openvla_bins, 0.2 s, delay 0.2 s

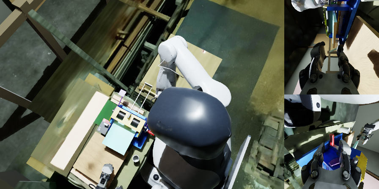R 83 213 1228, -21 90 37, -33 29 -90, 44. L -187 413 1106, 34 -90 29, 1 31 95, 34. Camera 1337, 0 -31 -95

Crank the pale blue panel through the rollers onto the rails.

128 128 127 128 128 128 96 128 128 128 128 128 128 76
